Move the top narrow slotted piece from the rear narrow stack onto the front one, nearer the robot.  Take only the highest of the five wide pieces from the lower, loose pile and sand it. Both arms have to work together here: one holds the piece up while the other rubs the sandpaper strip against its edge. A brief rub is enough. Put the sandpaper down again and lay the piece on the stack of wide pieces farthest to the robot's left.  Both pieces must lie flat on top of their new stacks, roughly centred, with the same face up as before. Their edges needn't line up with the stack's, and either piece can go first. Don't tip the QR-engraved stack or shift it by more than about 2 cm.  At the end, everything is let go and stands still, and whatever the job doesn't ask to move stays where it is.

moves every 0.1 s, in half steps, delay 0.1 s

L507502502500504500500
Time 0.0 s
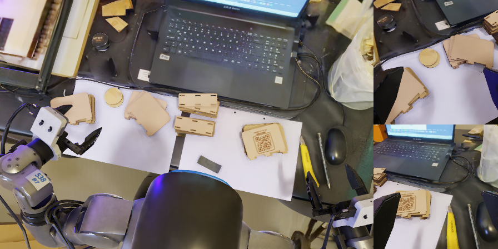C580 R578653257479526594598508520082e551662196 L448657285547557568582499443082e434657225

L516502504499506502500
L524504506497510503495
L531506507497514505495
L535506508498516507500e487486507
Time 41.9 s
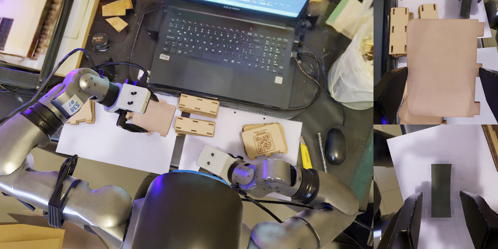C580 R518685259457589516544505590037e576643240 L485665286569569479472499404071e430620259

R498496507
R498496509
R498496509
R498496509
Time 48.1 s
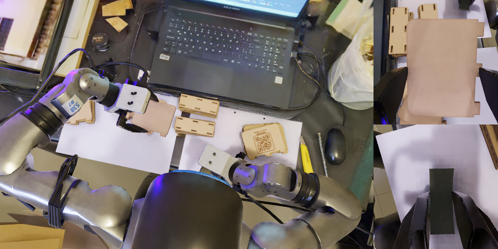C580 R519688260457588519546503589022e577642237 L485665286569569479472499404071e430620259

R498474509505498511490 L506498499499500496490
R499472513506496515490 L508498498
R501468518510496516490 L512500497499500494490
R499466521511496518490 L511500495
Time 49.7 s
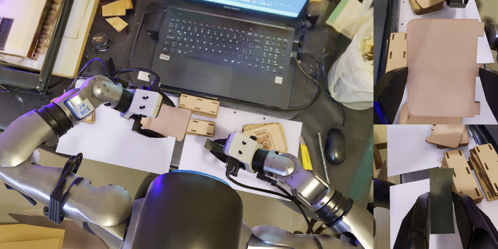C580 R518670269423557527537507592022e583632222 L494665283578558477472498404071e431622262

R497484513508498516490 L515498494498500492490
R497482513509498518490 L517498494498500492490
R497482513510498522490 L520498491498500490490
R499484511511498518490 L516498492498502492490
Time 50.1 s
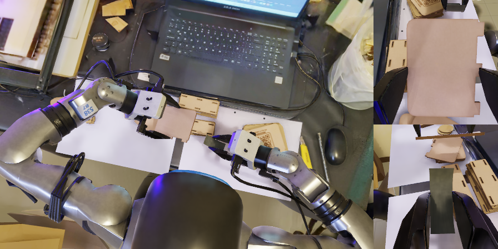C580 R517666271415545529535506593022e582635221 L498665282581554476472498404071e432624263

R497484511510498516490 L513498493499502494490
R497486511508498515490 L511496495499500494490
R499486511508498515490 L510498498
R500488508505498513490 L511498495
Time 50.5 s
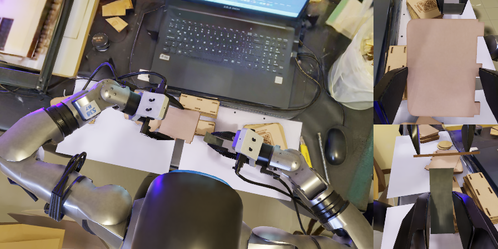C580 R516664273411535529533505594022e581638221 L500665282582551476473498404071e432624264

R500488508505498513490 L509498494499502496490
R498490507505498511490 L507498494
R500490506505498511490 L505498497
R499492504504498509490 L505498497
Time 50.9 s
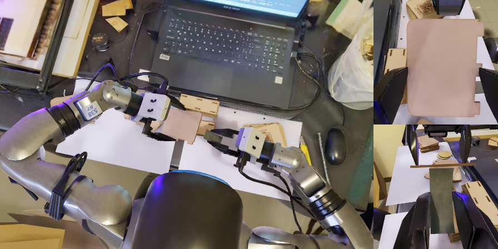C580 R515662274408527529531505595022e581640221 L501665281583550475472498404071e433625264

R499492504504500509490 L503498497
R499492504504500509490 L503498497499500496490
R499492504504500509490 L505498497
R499490504504498509490 L505496497
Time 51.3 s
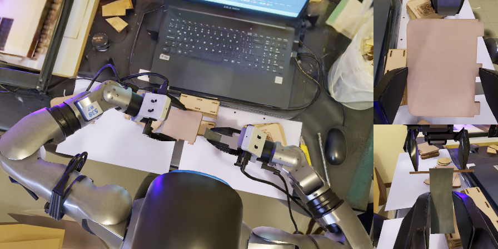C580 R515661275407522529531504595022e580642221 L501665281583550475473498404071e433625264

R499492504504498509490 L504496499
R499494504504498507490 L503498497
R499492504504500507490 L501498498
R499492504504498507490
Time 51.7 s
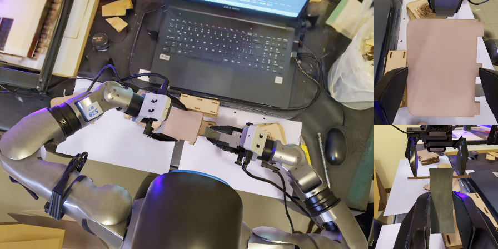C580 R515660276406516529530504595022e579644221 L502665281584549475473498404071e433625264

R499490504504498509490 L501498498
R499494504501500506490 L501498498
R500496502 L501498498
L501498498
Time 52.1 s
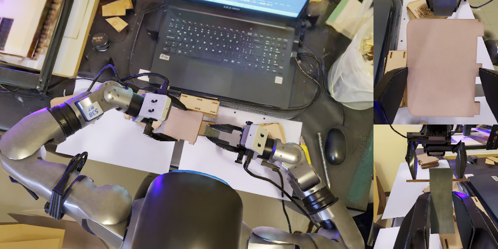C580 R515659276405513528529503596022e578645221 L502665281584549475473498404071e433625264

L501498498
L501498498
hold
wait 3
R492500500
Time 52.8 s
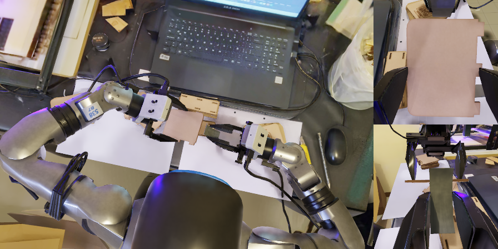C580 R515659276405512529529503596022e578645221 L502665281584548475472498404071e433625264

R484502500
R479506499
R481510497
R482510492
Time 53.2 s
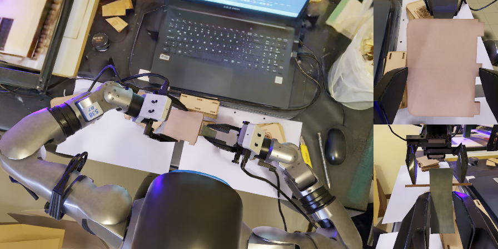C580 R513659276405511529529504595022e578646222 L502665281584548475472498404071e433625264

R483510488
R485506483
R489506482
R494504491
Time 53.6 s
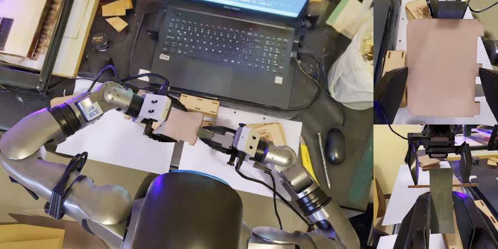C580 R511660275405511530530503595022e577647221 L501665280584549475472497404071e433625264

R499504504 L502496501
R502506518 L502498501
R507506527
R506508523
